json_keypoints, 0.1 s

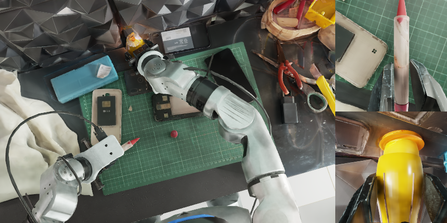R 449 1 42, 70 21 -68, -31 95 -2, 44. L 208 124 40, 15 -47 -87, -95 -30 0, 15. Camera 145 5 822, 16 -5 -99, -27 -96 0
{"right": {"points": [365.3, -24.4, 124.3, 458.8, -29.1, 42.7, 439.2, 31.4, 41.6]}, "left": {"points": [189.8, 181.0, 144.4, 191.3, 118.9, 40.3, 224.5, 129.4, 40.3]}}

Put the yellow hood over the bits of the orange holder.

{"right": {"points": [364.7, -24.0, 124.5, 461.8, -41.6, 42.3, 432.9, 45.3, 40.5]}, "left": {"points": [189.7, 180.9, 144.5, 198.4, 121.1, 40.3, 217.5, 127.1, 40.4]}}
